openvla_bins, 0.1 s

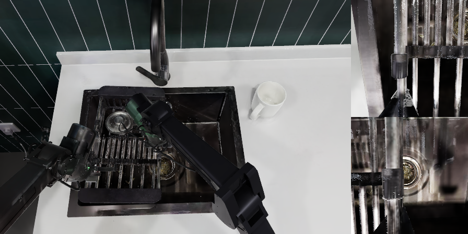R -46 74 893, 1 27 96, 100 1 -2, 8. L -239 152 817, -3 25 97, 100 2 2, 8. Camera 829, 0 -46 -89

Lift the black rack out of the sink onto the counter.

134 132 123 126 127 128 0 135 131 121 126 127 128 0
